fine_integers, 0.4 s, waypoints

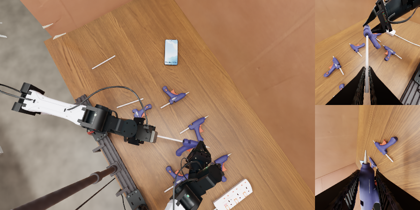R 368 -117 198, 59 52 -61, -57 -27 -78, 31. L 229 19 235, 57 -54 -62, -69 -72 0, 6. Camera 218 -18 999, 11 17 -98, 85 -52 1
36808,-11659,19778,-19649,11026,-3664,3099,22864,1915,23513,23812,-9543,11598,574

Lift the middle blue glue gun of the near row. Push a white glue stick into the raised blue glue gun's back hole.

36798,-11642,19781,-19653,11045,-3665,0,23215,1686,24972,23688,-9424,11859,0
